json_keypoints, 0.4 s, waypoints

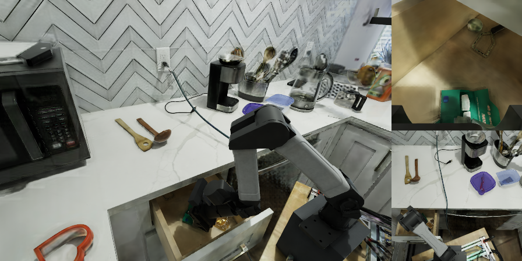R 269 262 -178, 61 43 -66, 63 -77 8, 45. Camera -73 503 474, 72 -44 -53, -49 -87 5
{"arm": {"points": [195.7, 210.2, -98.9, 248.4, 287.2, -181.1, 289.7, 236.8, -175.8]}}

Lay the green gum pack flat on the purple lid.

{"arm": {"points": [198.9, 215.3, -81.8, 258.5, 288.4, -159.9, 289.8, 250.1, -156.2]}}
